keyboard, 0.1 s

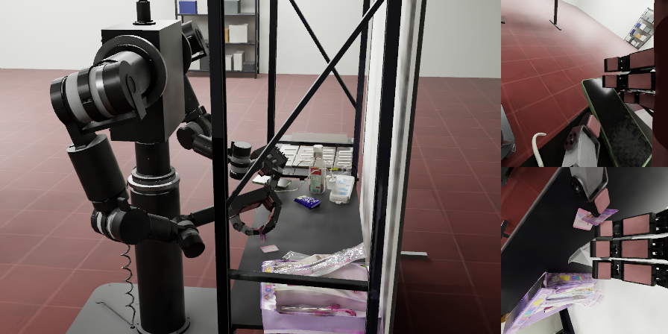R 59 867 1735, 46 67 59, 89 -28 -37, 12, tips -20 94 157, -34 106 136, -40 121 109, -37 141 85. L 73 892 2278, 60 78 20, 20 9 -97, 51, tips -31 -96 155, -1 -175 182, -36 -165 135, -35 -183 108. Camera 925, 0 34 94, 100 0 0

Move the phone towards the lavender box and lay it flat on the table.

R> x1 L> f1 x2
